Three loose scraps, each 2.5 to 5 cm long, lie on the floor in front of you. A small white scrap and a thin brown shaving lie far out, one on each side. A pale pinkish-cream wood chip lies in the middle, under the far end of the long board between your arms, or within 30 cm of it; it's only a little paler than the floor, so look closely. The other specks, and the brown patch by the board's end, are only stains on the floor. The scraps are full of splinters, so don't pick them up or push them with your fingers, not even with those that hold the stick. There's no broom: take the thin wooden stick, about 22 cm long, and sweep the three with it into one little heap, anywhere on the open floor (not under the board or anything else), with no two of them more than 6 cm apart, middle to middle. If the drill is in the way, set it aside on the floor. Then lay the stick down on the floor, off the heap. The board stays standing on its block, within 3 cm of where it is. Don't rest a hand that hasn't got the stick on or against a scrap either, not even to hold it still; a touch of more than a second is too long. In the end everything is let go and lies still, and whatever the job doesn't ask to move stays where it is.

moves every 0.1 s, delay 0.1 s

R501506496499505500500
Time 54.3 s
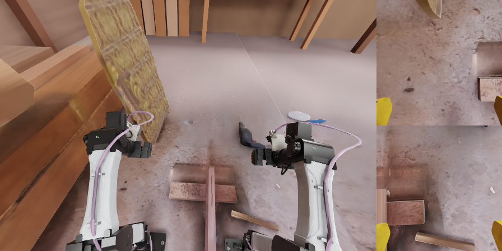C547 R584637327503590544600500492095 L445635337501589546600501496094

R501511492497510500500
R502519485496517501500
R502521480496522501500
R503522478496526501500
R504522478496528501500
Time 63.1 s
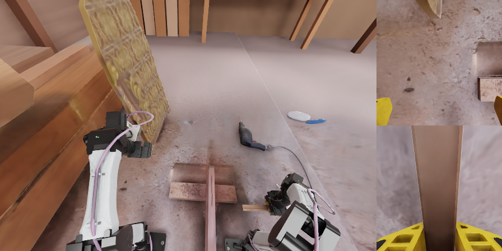C547 R603701298499600499502499400024 L445635337501589546600501496094

R521503520500483500490
R523503522501481500490
R524503522500478500490
R520503519500483500490
R522504521500481500490
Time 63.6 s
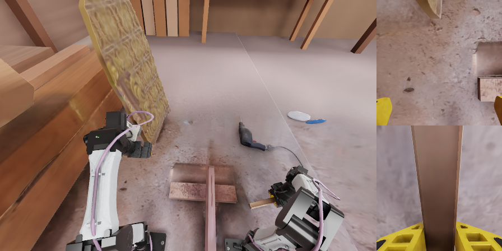C547 R612701308500600501524500403024 L445635337501589546600501496094

R523504521499479501490
R519504518499483501490
R522505520499481501490
R522504520498479502490
R519505516498483502490
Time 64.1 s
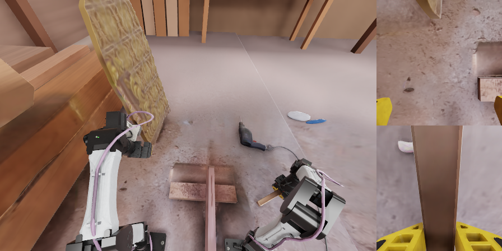C547 R621700317501600501545501411024 L445635337501589546600501496094

R521506518499481501490
R520506517498479502490
R517506515498483502490
R520507518498481502490
R521507518497479502490
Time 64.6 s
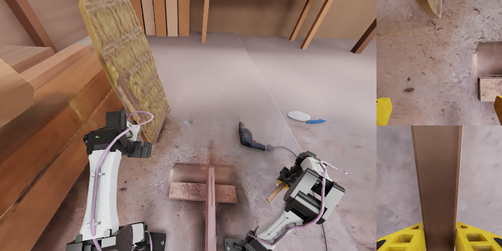C547 R631699326502600502563501423024 L445635337501589546600501496094

R517507514497483502490
R519508516498481502490
R518508515496480503490
R517508513497483503490
R516510512497484503490
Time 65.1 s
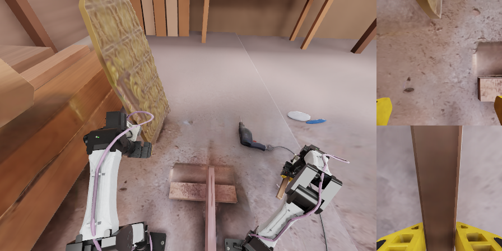C547 R641698335502600503579500439024 L445635337501589546600501496094

R511511507496485504490
R512510510496485503490
R510511508497487503490
R505512503496490503490
R502515500496493503490
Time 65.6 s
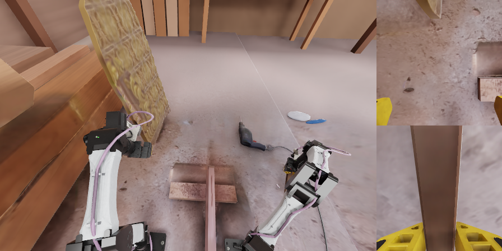C547 R647698341502600503588500452024 L445635337501589546600501496094

R501518499497494503490
R502520500497495503490
R503520502498495503490
R505520503498496502490
R505520502498496502490
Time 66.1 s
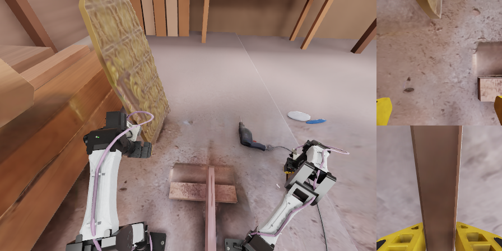C547 R648700342501600502591500458024 L445635337501589546600501496094

R504517501498497502490
R502515499498498502490
R500513498498498502490
R500512497
R500513497
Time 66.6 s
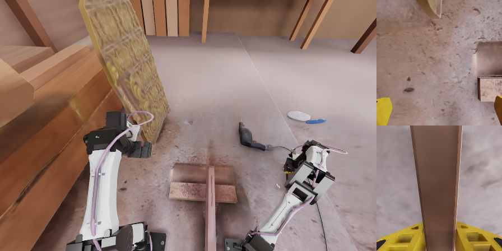C547 R649701343501600501592500461024 L445635337501589546600501496094

R500512498
R500512498
R500509498
R500503500
hold
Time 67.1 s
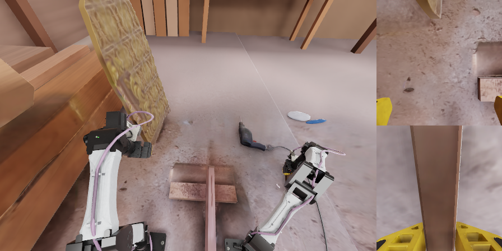C547 R649705343499600499592501462024 L445635337501589546600501496094

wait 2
R500506501501501499505
R500512501
R499517500500501500514
R498517501
R495507504501501499496
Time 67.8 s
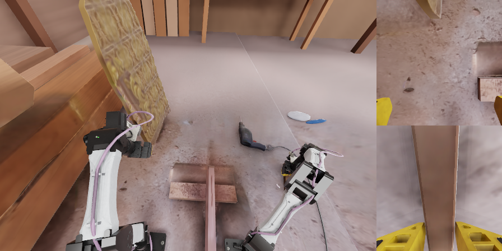C547 R649708342499600500592501462032 L445635337501589546600501496094

R490501504500501500489
R485497506500502500495
R481494509
R473494512
R468491515
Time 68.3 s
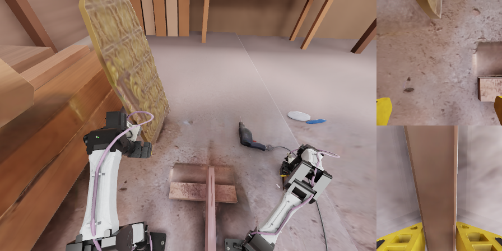C547 R646711343499600497592500461025 L445635337501589546600501496094

R463487519503500499500
R459487521503500499500
R457487522504499499500
R457487522504499499500
R456488521504499499500
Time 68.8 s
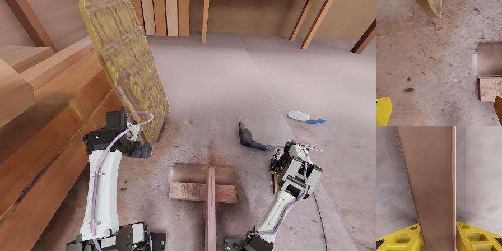C547 R632711348499600495593500464026 L445635337501589546600501496094

R457487521505499499500
R456488519504498500500
R456487519505498500500
R455488518504497500500
R454488517504497500500
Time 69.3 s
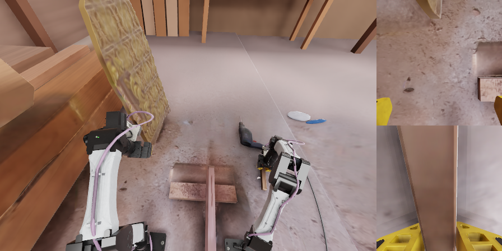C547 R616711355500600495595499470026 L445635337501589546600501496094

R454487517504496500500
R453487516505496500500
R453488514504496501500
R453489513504495501500
R453488512504494501500
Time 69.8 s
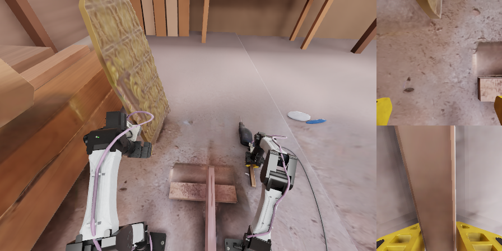C547 R599711360501600496598498479026 L445635337501589546600501496094

R453488511504494501500
R452487509504495501500
R451487508504495502500
R451488505504498502500
R451488503504500502500
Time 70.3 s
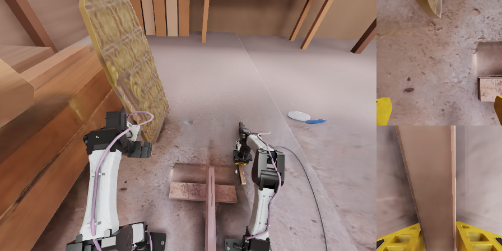C547 R582711364502600496599498490026 L445635337501589546600501496094

R452488502504502502500
R452488501504503502500
R456488501504503502500
R461488500504504502500
R473488500503504502500
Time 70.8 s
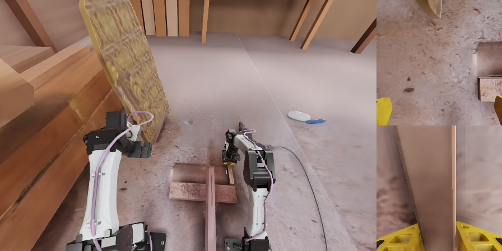C547 R565712364502600496600498493026 L445635337501589546600501496094

R477490500503504502500
R479491500503503502500
R481492500503503501500
R480493501503502502500
R481495501503502502500
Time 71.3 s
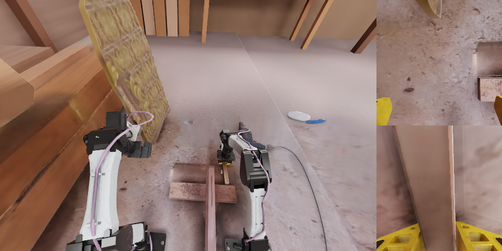C547 R558712364502600497600498491026 L445635337501589546600501496094

R483496501503502502500
R485496501503502502500
R485497500502501502500
R485498499
R484499499
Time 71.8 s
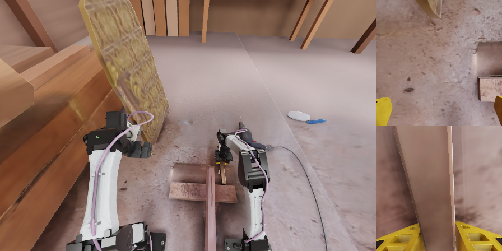C547 R554712364502600498600498490026 L445635337501589546600501496094

R485499499
R487499499
R490499499
R492499499
R492499499
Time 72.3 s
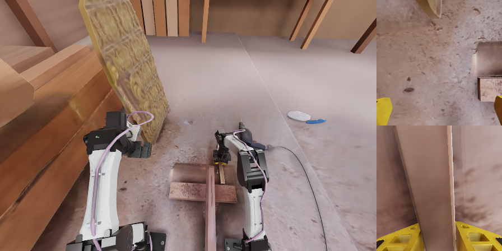C547 R553712364502600498600498491026 L445635337501589546600501496094

R492499499
R493499499
R495499498
R497498499
R498498499
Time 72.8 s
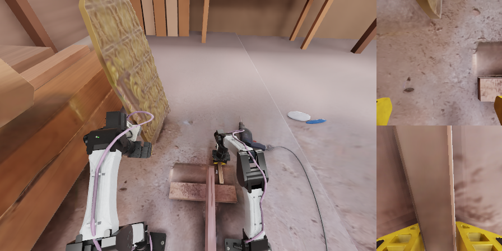C547 R551712364501600499599499489026 L445635337501589546600501496094

R498498498
R498498499
R498498499
R499498499
R501498499
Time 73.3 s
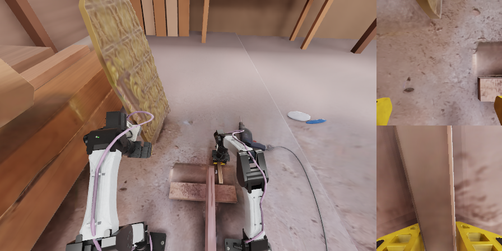C547 R550712364500600499599500489026 L445635337501589546600501496094

R502498499
R502499500
R502499500
R502499500
R496498499500502499500
R489498498500504499500
R483498498500506499500
R480498498501507499500
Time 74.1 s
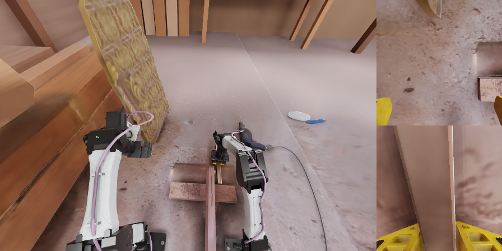C547 R548712364500600499599500488026 L445635337501589546600501496094

R482498500501508499500
R485498501501509500500
R489498503501512500500
R491498504501515500500
R492498504501517499500
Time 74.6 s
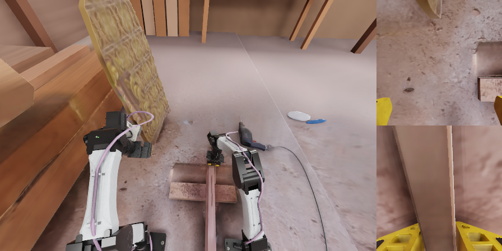C547 R542712362500600498598500479026 L445635337501589546600501496094

R492498504502518499500
R493499504501518499500
R493499504501519499500
R493500504501519499500
R493500504501519499500
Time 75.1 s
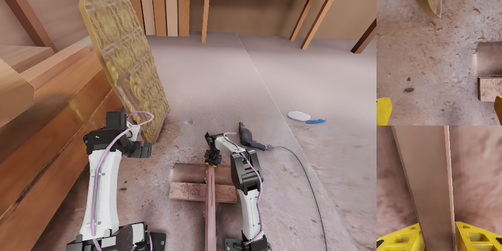C547 R539711361500600498592499461026 L445635337501589546600501496094

R493500504501519499500
R493500505501519499500
R493501505501519499500
R493501506501519499500
R494502506501516499500
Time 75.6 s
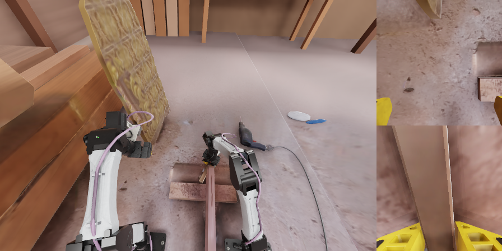C547 R535711361499600498582499442026 L445635337501589546600501496094

R495503505501514499500
R498503505501509499500
R499504505501506499500
R500504505501504499500
R500504506501503499500
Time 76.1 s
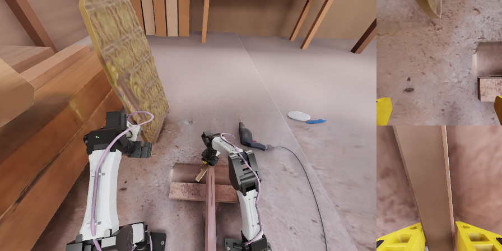C547 R534710361499600498574500433026 L445635337501589546600501496094

R500504506
R501504505
R501504505
R501505503
R501505503
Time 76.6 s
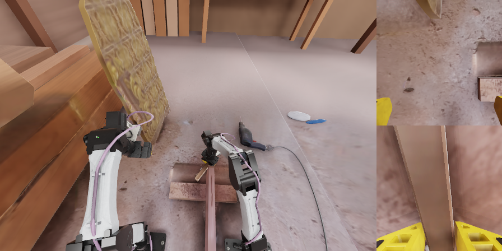C547 R534710362499600499572500431026 L445635337501589546600501496094

R502505502
R502504501
R502504501
R502504500
R502504500
R502504500
R502503500
R501503500
R501503500
R501503500
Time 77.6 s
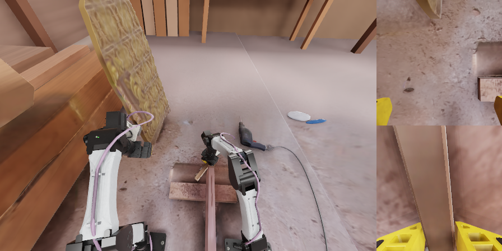C547 R534710362499600499572500431026 L445635337501589546600501496094

R501502500
R500498498
R500497497
R500497497
R500496497499501500500
R499495497499503500500
R497495498499507500500
R495495500499510500500
